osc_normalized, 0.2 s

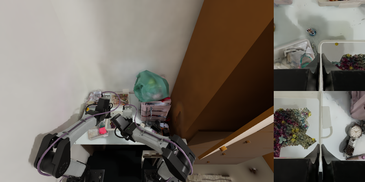R 289 -10 116, 77 2 -64, 3 -100 1, 3. L 371 144 117, 70 3 -71, 3 -100 -2, 3. Camera -99 -61 866, 69 -1 -73, 0 -100 2

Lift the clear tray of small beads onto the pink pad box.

[-0.002, 0.004, 0.007, 0.000, 0.000, 0.000, 1.00, -0.002, -0.002, 0.002, -0.013, 0.002, -0.002, 1.00]
